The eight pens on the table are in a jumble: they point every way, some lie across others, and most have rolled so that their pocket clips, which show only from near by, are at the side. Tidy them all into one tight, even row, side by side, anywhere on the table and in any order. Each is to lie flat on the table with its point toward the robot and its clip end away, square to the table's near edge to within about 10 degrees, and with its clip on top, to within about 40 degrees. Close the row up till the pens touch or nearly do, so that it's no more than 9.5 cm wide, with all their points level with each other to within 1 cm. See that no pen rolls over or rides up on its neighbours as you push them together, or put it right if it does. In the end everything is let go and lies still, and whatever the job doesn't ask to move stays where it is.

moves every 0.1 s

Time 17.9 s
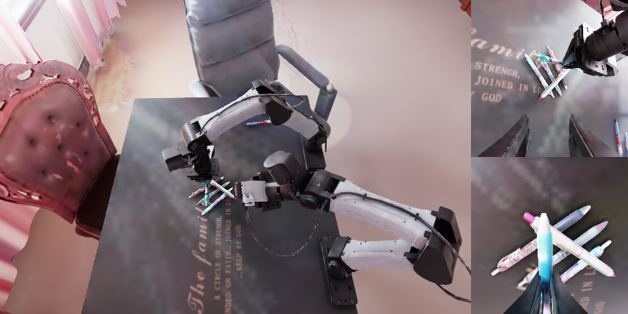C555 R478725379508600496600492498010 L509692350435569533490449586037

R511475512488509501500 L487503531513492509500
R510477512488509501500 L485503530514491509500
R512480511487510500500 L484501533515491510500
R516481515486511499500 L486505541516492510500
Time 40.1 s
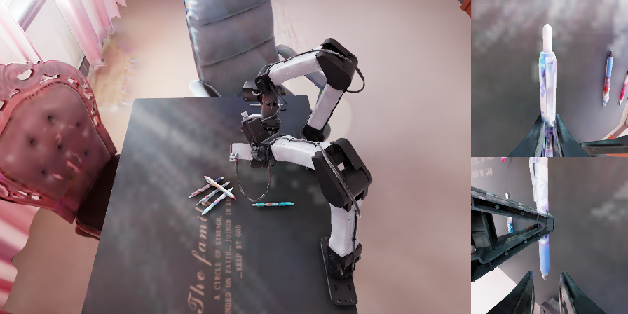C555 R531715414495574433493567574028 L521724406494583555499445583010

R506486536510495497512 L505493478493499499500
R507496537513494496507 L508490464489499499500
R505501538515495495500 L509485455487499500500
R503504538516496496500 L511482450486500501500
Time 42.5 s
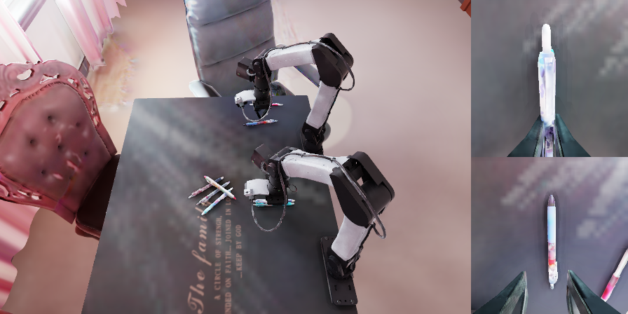C555 R527722456499600497484503599037 L534731361500600502499498600010

R503505509503501498500 L503499486
R503505508502501498500 L504499487
R503505507502501498500 L503498489
R502504507 L502498489
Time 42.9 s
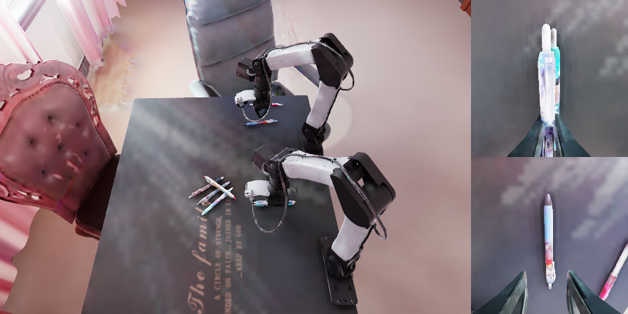C555 R527723457499600498485502599037 L534732360499600501499499600010

R502503506 L502498491
R501502504 L501499493
R501501502 L502500496
L502500497
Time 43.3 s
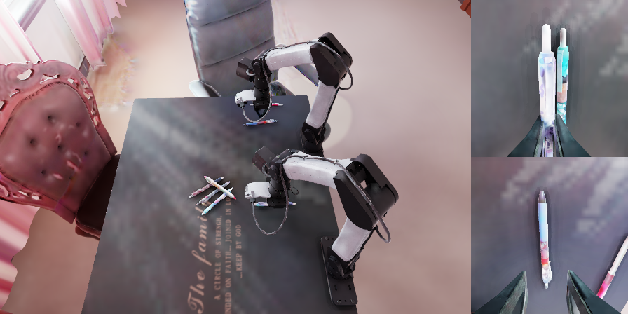C555 R528724458501600499485501599037 L534731358499600500499500600010

L501500499
hold
hold
hold
R493511498 L500508500
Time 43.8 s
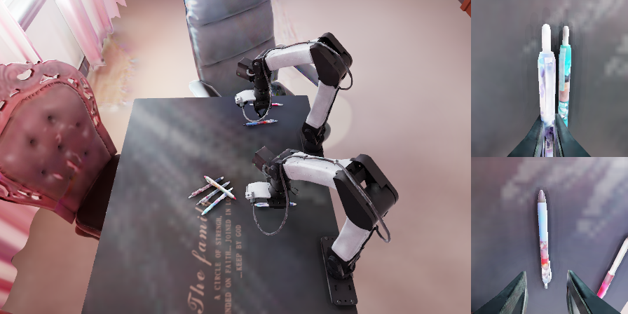C555 R528724458501600499485501599037 L535731358499600500499500600010

R486521496 L500515499
R479530495 L500515499
R475532495 L498511502
R478528498502501503500 L496507504
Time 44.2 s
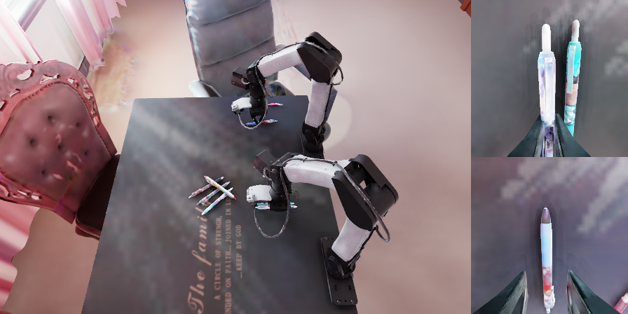C555 R524733456504600498484503599037 L535734357499600500499500600010

R485525500502502503500 L497506504
R490515501502502503500 L498507502
R492508501502501503500 L499507502
R492502501502501503500 L499511501
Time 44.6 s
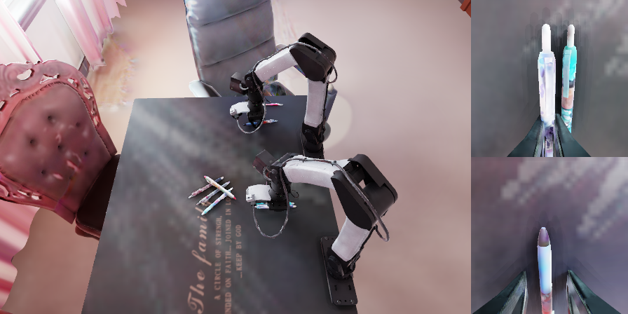C555 R523738456503600498485502599037 L535735357499600500499500600010

R494502500 L500513500
R494502500 L500511500
R494502500 L499507501
R494502500 L498503502
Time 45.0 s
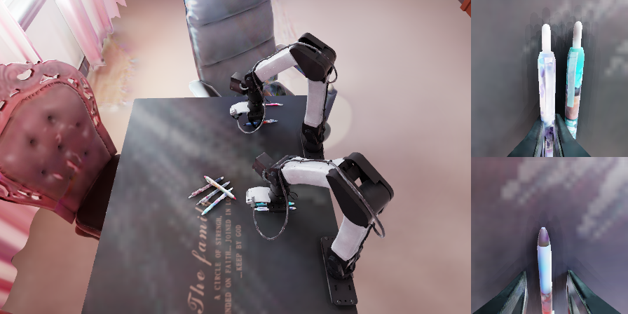C555 R523738456503600498485502599037 L535738357499600500499500600010

R494502500 L499502502
R494502500501501502469
R494502500501501502469
R495502498500501502485
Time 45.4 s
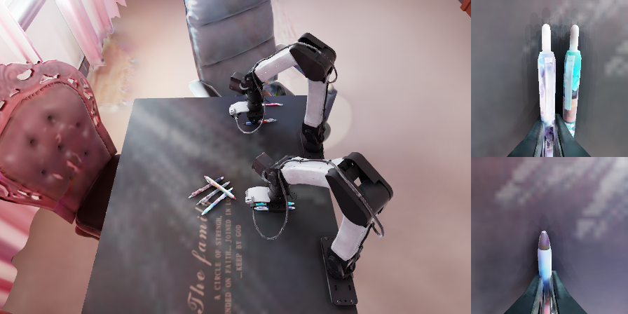C555 R522738458502600500485500599009 L535738357499600500499500600010

R497502497
R497502497
R497502497
R498502496 L500500500500500499506
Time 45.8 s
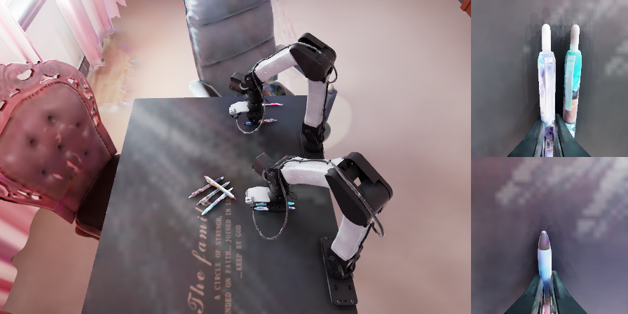C555 R522738457502600500486500599009 L535738357499600500499500600011

R498502496 L500500500500500499506
R498502496 L500500500500500500505
R498502496
R498502496
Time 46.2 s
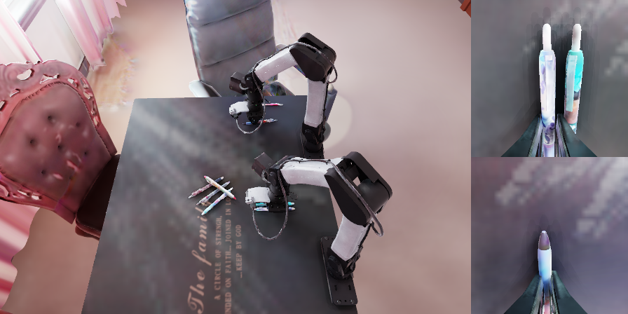C555 R522738457502600500486500599009 L535738357499600500499500600016

R498502496
R498491496 L499497501
R498480496 L499495501
R497469497 L499485502
R495459498 L498475503
R493464499501523502500 L498465503
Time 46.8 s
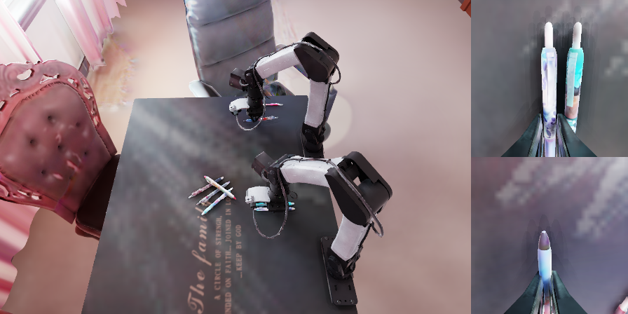C555 R521732458502600500488500599009 L535736357500600499499501600016

R496476497500546501500 L498458503
R500487495499565500500 L495463509505499504521
R500491496499575500500 L492470516508497507521
R497490498500579501500 L488476525512495512511
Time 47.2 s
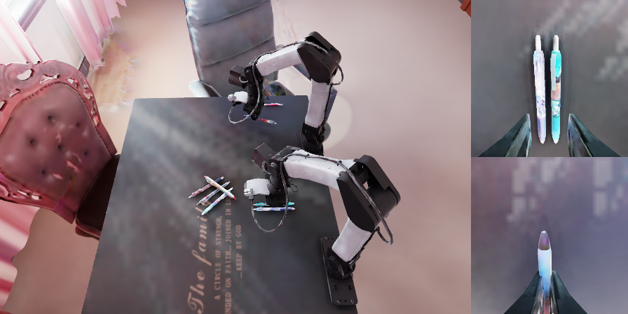C555 R522730457503600499543499591009 L533728360497600503498497600036

R496490499501582502500 L483476533516493516500
R495490499501583502500 L479474541520492519500
R494491500501584502500 L477474543522492521500
R494490500502584502500 L478477542522491521500
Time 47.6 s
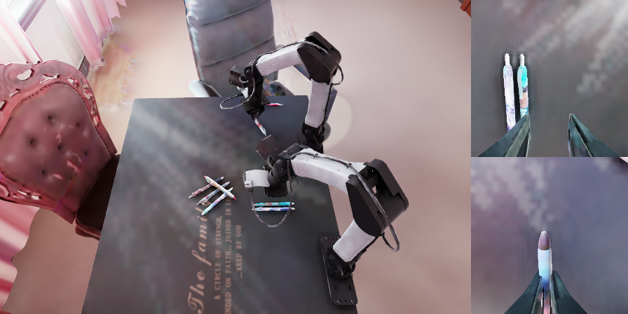C555 R522730457503600499594498534009 L528723369481597517494481598036

R495490500502585502500 L478478541522491521500
R491485491497565500500 L476478543522491521500
R487479482492544499500 L474476544523490522500
R482475470486529499500 L473475544524490522500
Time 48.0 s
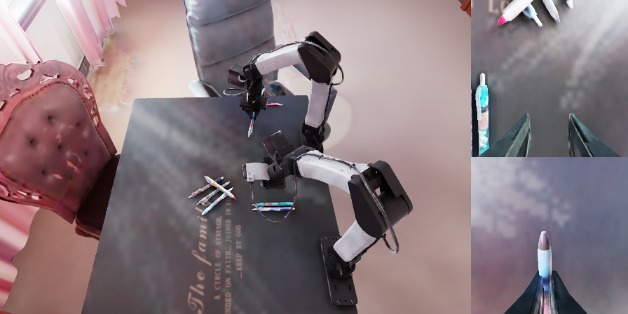C555 R519727454501600495597497476009 L524721379464588530492465593036

R481476462482522498500 L473476544524490522500
R485481455478519496500 L472477545524491522500
R486484452476518494500 L471479546524491522500
R486486451475517494500 L471481546523491521500
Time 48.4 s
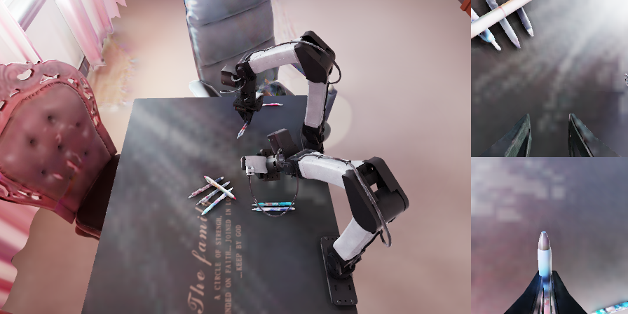C555 R513723443500597476591490461009 L517719389447574541493448585036

R485487451475517495500 L470479546524491521500
R485488454476516495500 L471476544523492520500
R486488459478514496500 L473475540522493518500
R487488465481512496500 L477474535520494516500
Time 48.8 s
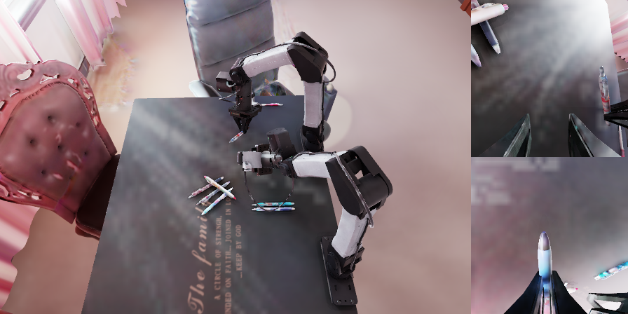C555 R509723432499590456585477452009 L510720399434560546497436577036

R491488476487509497500 L483473528517496513500
R492488479489508497500 L486471527516497511500
R492489482490507498500 L487471526515497510500
R492489482490506498500 L489474525513498509500
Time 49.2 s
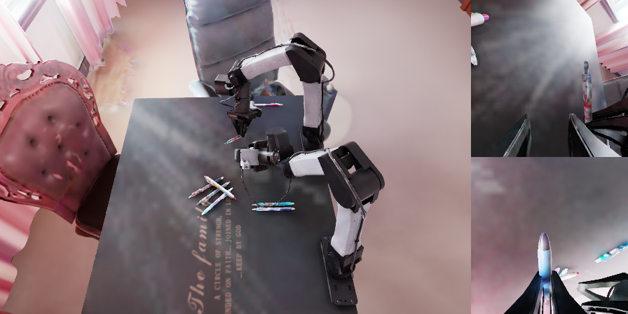C555 R507722426497585448581472449009 L506718403429551549499430571036

R493490484491505498500 L491478523511498508500
R493491485492504498500 L493480520511498508500
R493491486493504498500 L493480520510499508500
R493491486493504499500 L493480519510499507500
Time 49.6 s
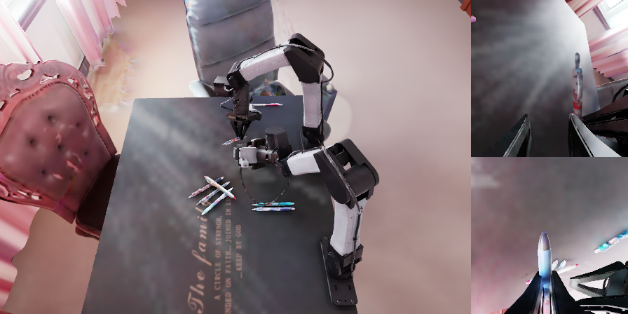C555 R506721423497582443579467448009 L504718406426546549501427569036

R493491487493504499500 L493480519510499507500
R493492490495503499500 L495479517509499506500
R495493493496502499500 L497481514508500506500
R496494494497501499500 L499482512507500505500
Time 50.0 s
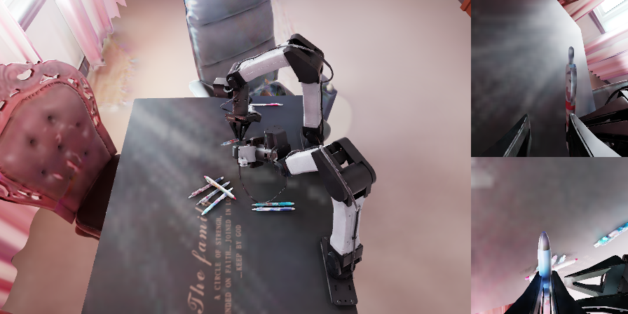C555 R505720421496580440578465448009 L502717408425543550502425567036

R496494496 L499483512507500504500
R496494496 L500485512506500504500
R496494496 L500485511505501504500
R498494496 L500487510505501503500
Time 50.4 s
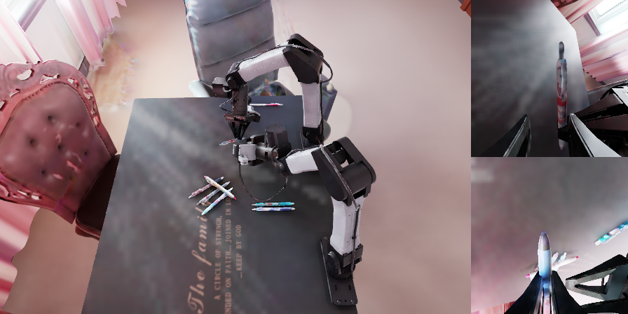C555 R504720421495580440578465448009 L502715409424540551503424564036

R500496497 L499490506503500502500
R502497498 L499494503
R502499499 L500498501
R502499499
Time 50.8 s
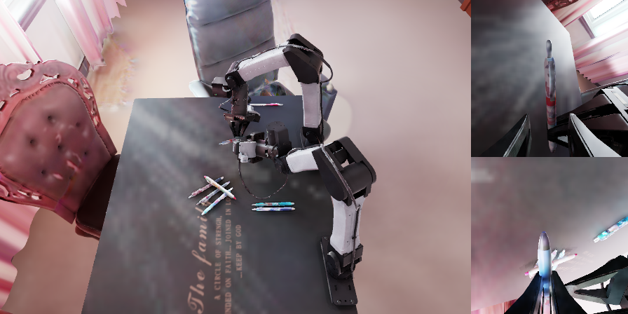C555 R504719420495579439577464448009 L502712411423537552504422562036

hold
hold
L500502499
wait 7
L495503504
L489505509
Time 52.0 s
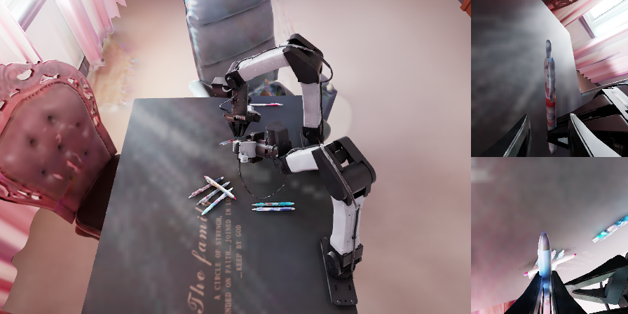C555 R504719420496579439577463448009 L502713411423537552504422563036

L484507512
L483507512
L487505507
L491502502
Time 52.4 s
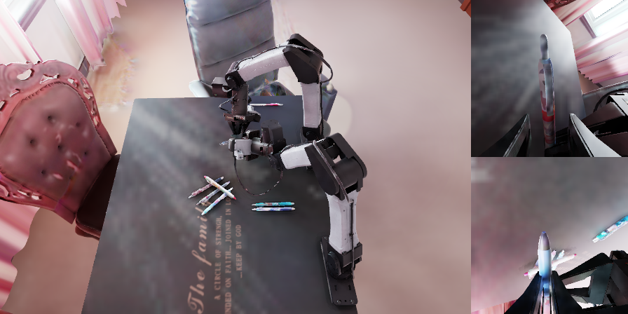C555 R504719420496579439577463448009 L498715415423538552504423563036

L496500501
L498499501
L497499501
L497499501
L498499501
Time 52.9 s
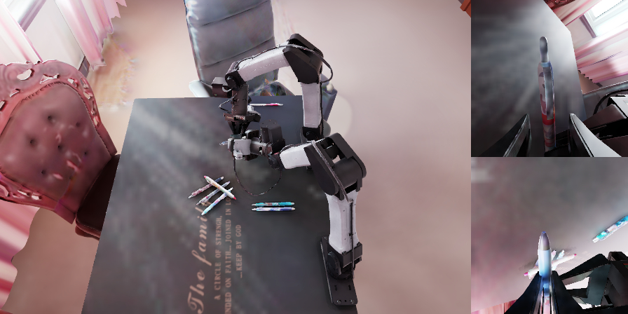C555 R504719420496579439577463448009 L498715415423538552505423563036

hold
L499501500501501500471
L499501500500501500471
L499500499500500500485
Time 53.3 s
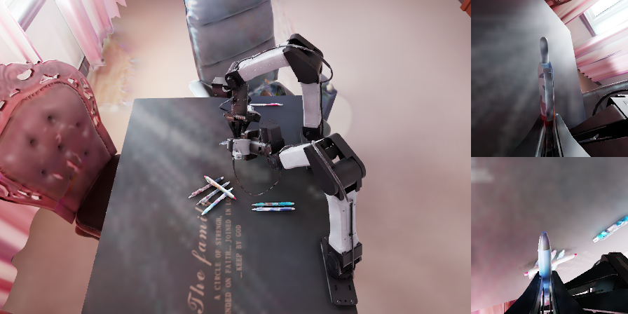C555 R504719420496579439577464448009 L498715415424538553505422563010

L500500500
hold
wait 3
R500500500500500500517
R500500500500500500517
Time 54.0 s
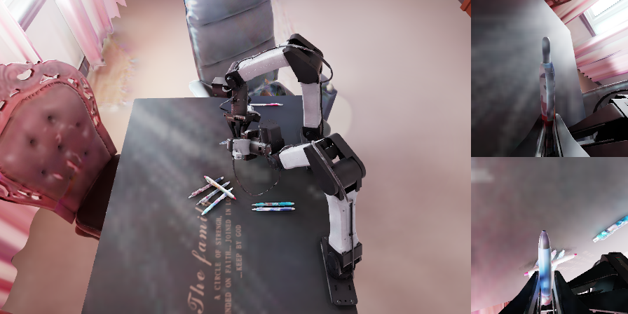C555 R504719420496579439577464448020 L498715415424538553505422563009

R500500500500500500511
hold
R500500500
hold
R501492507
R502483514
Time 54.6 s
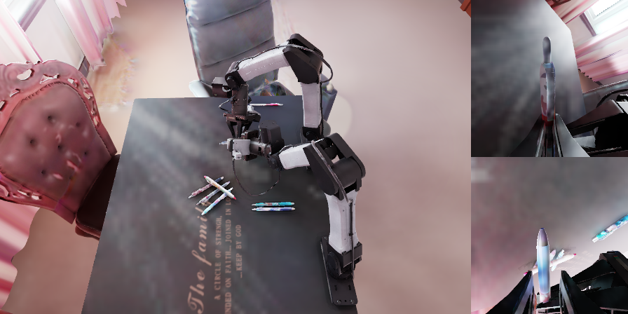C555 R504718420496579438577463448026 L498715415424538553505423563009

R502473522
R503467528
R512477534502504498512 L505498493498501498500
R521489537504508495512 L510498487496502495500
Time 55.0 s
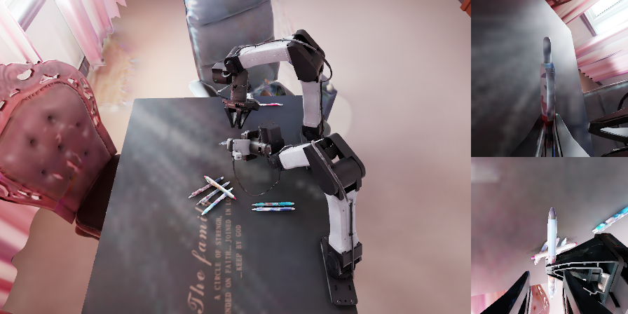C555 R504709429492579439576466445034 L498716415424539552504423564009

R529501540505511493507 L517498479492504492500
R529503541507513493500 L523495472489505489500
R527503536507512494500 L523494473490505488500
R527505536507512494500 L524499470488506486500
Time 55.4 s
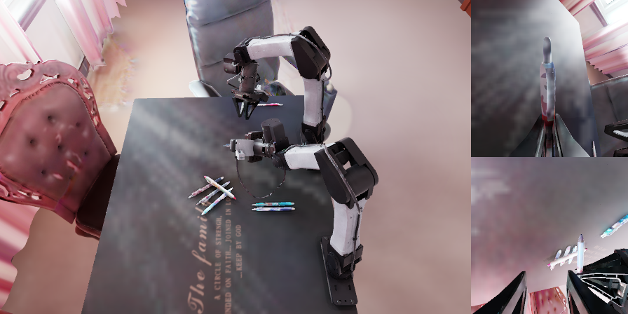C555 R510710442487582445566465433037 L502712409429548551502428570009

R527508537507513494500 L525507467486506484500
R525508533507512494500 L524513468486505484500
R524510534507512495500 L526513467485506483500
R523511536509513495500 L527513465484506482500
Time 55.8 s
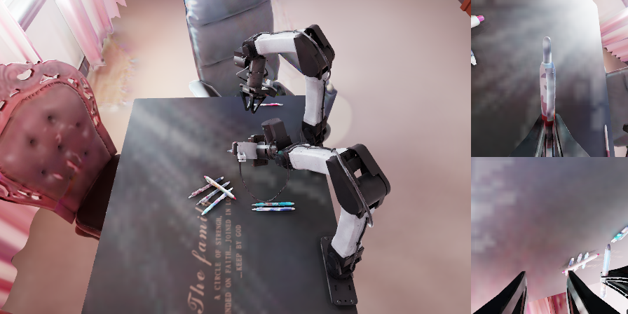C555 R517712451485585450555465424037 L508713402438562548497437578009

R519510531508512496500 L524510469486505485500
R521511534509513496500 L524508469486506485500
R521512536509514496500 L524506469485507484500
R518510529508512496500 L520503475488506486500
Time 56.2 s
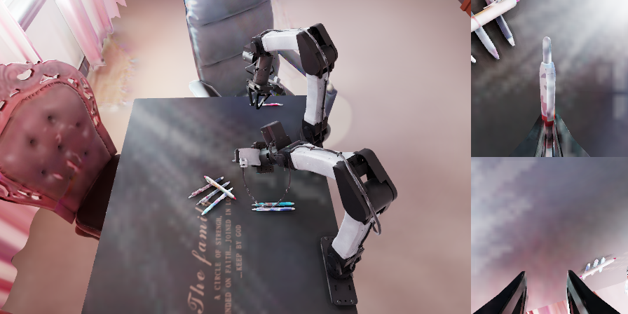C555 R523715461482588457544468416037 L513717394450577540492450586009

R519512532508513496500 L520501473488506486500
R520513533509514495500 L523504470486507484500
R523515537509515495500 L526507466484508482500
R525516541509517494500 L527509463483508481500
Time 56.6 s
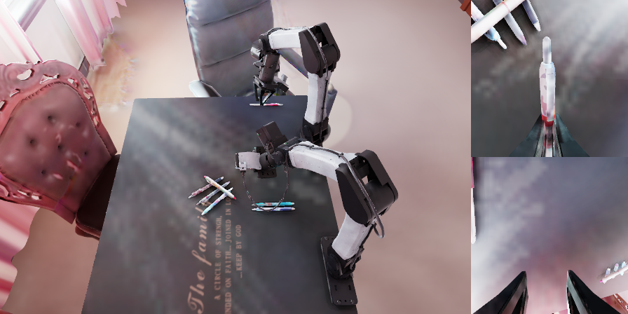C555 R528718470479591465531473409037 L517719387462587531491463593009

R523516539509516494500 L530512462482508480500
R522517537508515494500 L531515460481508479500
R520517532506513494500 L530518462481508479500
R518516528505511494500 L529521464482507480500
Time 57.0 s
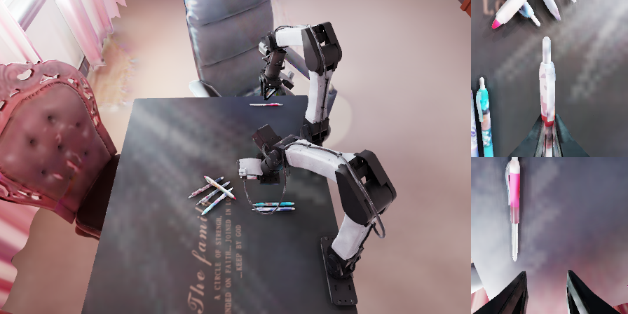C555 R534721479478594475518478404037 L522722378478596519493479598009

R515514523504509495500 L527521467484506482500
R511511519504507496500 L525518471487505484500
R510509516503506496500 L521513476489504487500
R508508514503505497500 L518512479491503488500
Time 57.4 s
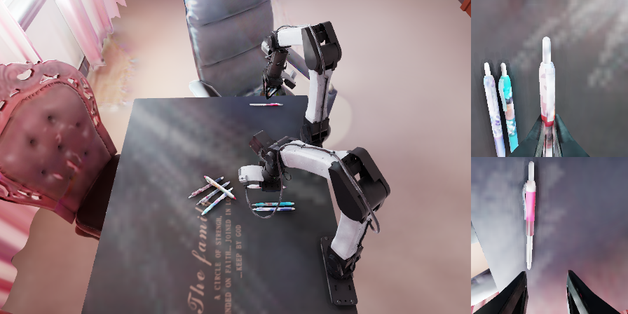C555 R536722483479595478512480403037 L527727372489599510497490599009

R508507512502505497500 L517511481492503490500
R507506512503504497500 L515509482493502490500
R507506512502504497500 L515508482493501491500
R507507512502504497500 L516510482492501491500
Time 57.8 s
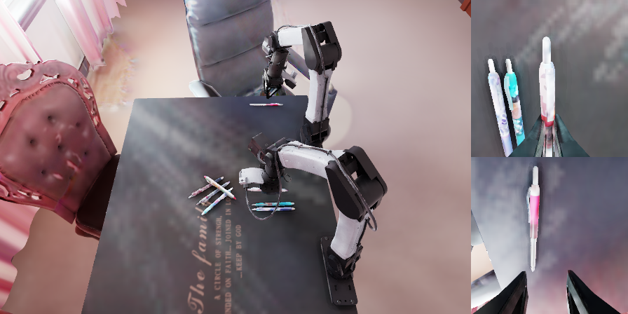C555 R537723484479595479511480402037 L528729371493600506499494600009

R507507512502504497500 L516510481492501491500
R507505512503504497500 L515508483493501491500
R506504511503503498500 L514506485494500492500
R505504510502503498500 L513504486495499493500
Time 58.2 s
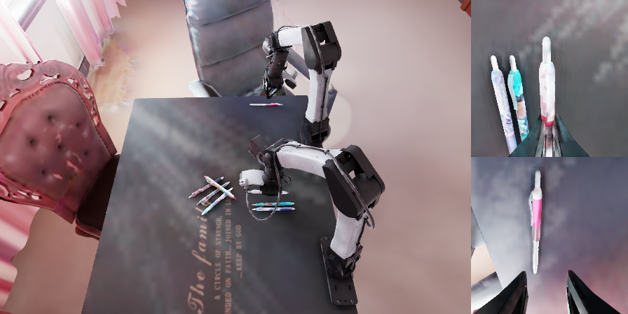C555 R537723485479596479510481402037 L529730369495600504500496600009

R505504509502503498500 L512504487496499494500
R505504509502503498500 L512503487496499494500
R504504508502502498500 L512503487496499494500
R502502506 L511503488496499494500
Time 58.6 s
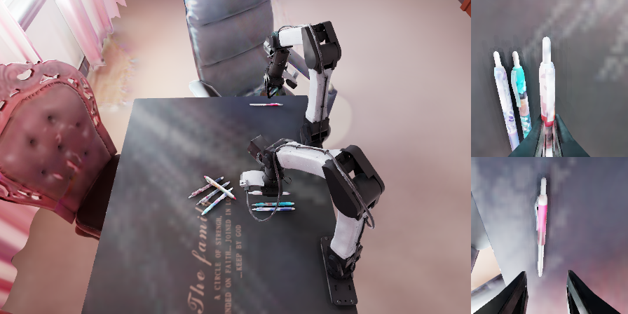C555 R538724486480596481507482402037 L530731368498600502500498600010

R501501504 L509503490497499496500
R500499502 L506502494498500497500
L503501497
hold
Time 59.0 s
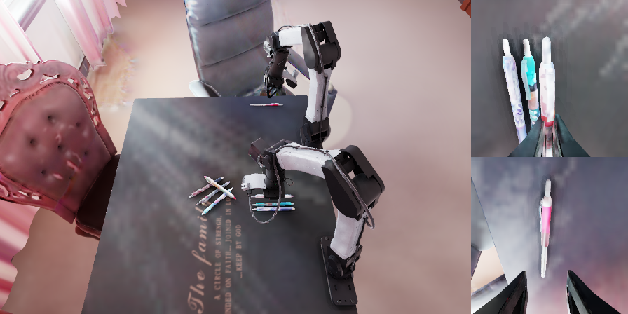C555 R538724487481596481507482402037 L532731366501600500499501600010

L498499501
L498499502
L498499502
L498499502
L498499502
L499499502
L499499502
L499499502
L498499502
L498499502
L499499502
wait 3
R491504498505499501500 L502508501
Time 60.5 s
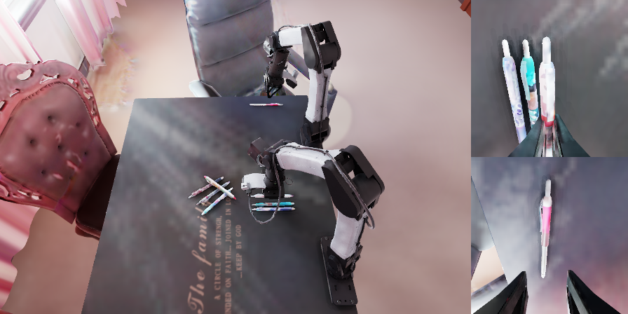C555 R538724487481596482507483402037 L532731366501600500499500600010

R482508497510497501500 L504515502
R475512496514497501500 L504515501
R470512496517496502500 L504514498
R478507502514498502500 L504509498
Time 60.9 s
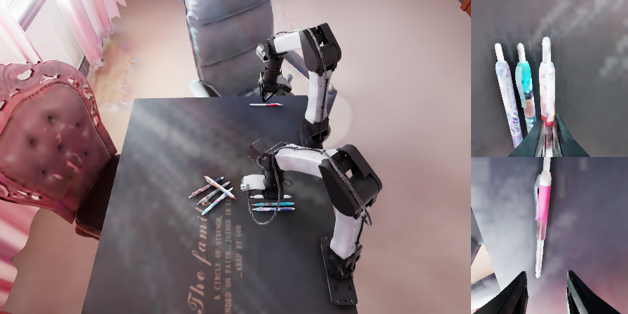C555 R532728484481598489512491401037 L531734367501600500499500600010

R488503506511500502500 L504507499
R495500508507501501500 L505507498
R498500504505501501500 L505507497
R498511501503501500500 L506511496
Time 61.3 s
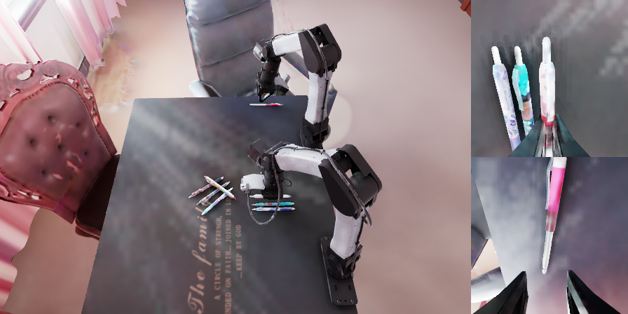C555 R530729486480598495511497401037 L531734367500600501499499600010

R495523500 L506515496
R494528499 L505514497
R492530499 L503510500
R494524499 L502506501
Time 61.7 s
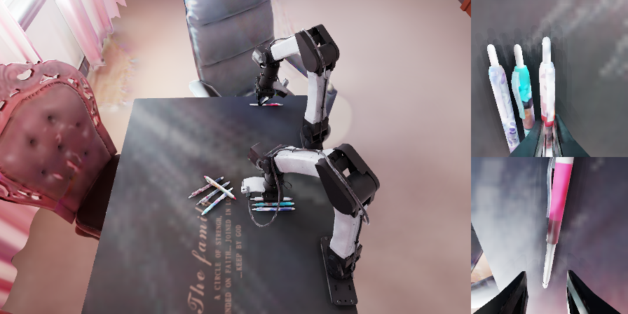C555 R529735486479598497510499401037 L532737366501600500499500600010

R496517499 L503505500
R497510499 L504504499
R498509498 L504504498
R499509496 L504504498499499500507
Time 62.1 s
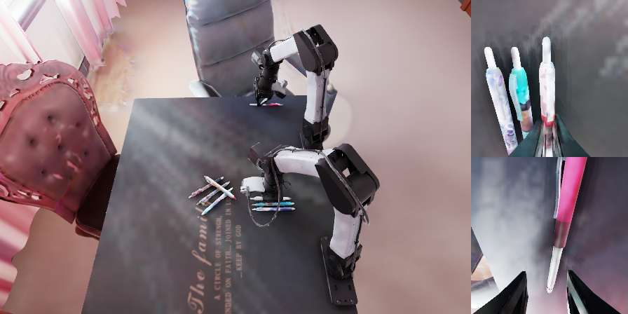C555 R528736487478598498510501400037 L531737366500600501499499600010

R500509495 L504504498499499500507
R501508495 L503503498499500500505
R501505497 L501501499
hold
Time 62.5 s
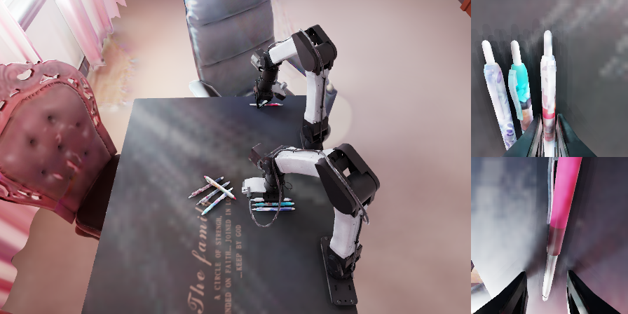C555 R528738485479598497511499401037 L532738366501600500499500600016

hold
L500499500
L499497500
R500501500500500500469 L499487501
R500501500500500500469 L498477501
R501501499500500500484 L498466502
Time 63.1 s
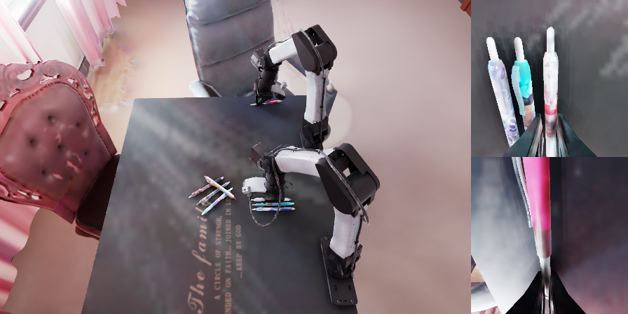C555 R528738486479598498510500401008 L533737366502600499499501600016

R501501498 L497458503
R501490498 L495461511505502500521
R501479498 L494467518509505499521
R501468498 L491474527514508497511
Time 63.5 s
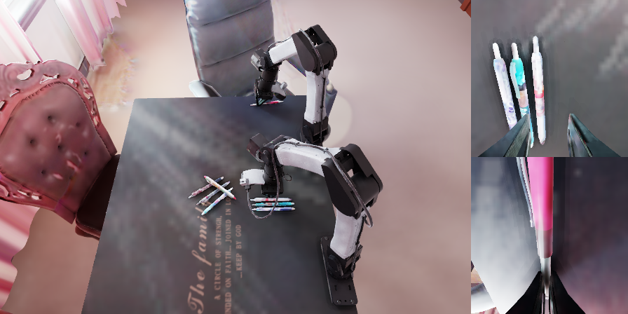C555 R528737485480598496510498401008 L531728370501600502501498600036

R500458500 L490477532517510495500
R498462503507477502500 L488479537519512494500
R498472503511454503500 L485482538520513493500
R500484500514436502500 L485485538521514493500
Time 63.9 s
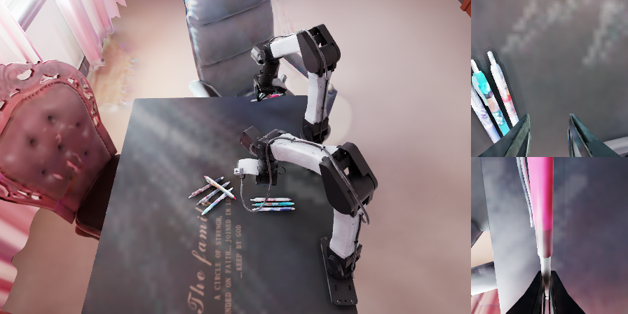C555 R528730485480598496531503405008 L527724379507598517510483598036

R500488500516426502500 L486485539522514494500
R498488503518421504500 L486484540522514494500
R497487504519418504500 L485483542523514495500
R497487505520416505500 L484483542523513495500
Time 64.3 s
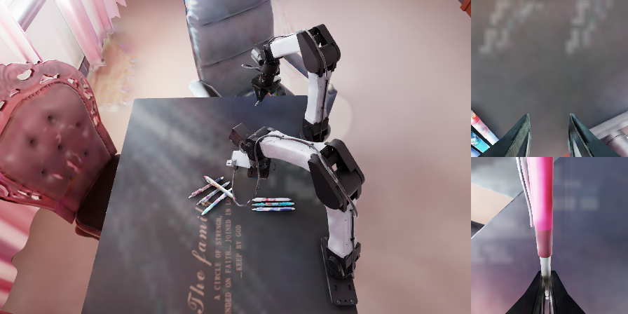C555 R529730484481598494586513450008 L524723389517594531519466592036

R496487506520416505500 L485484540522513495500
R496487506520415505500 L486484539522512496500
R496487506520415506500 L486485539522512496500
R494480493513435507500 L488485538522512496500
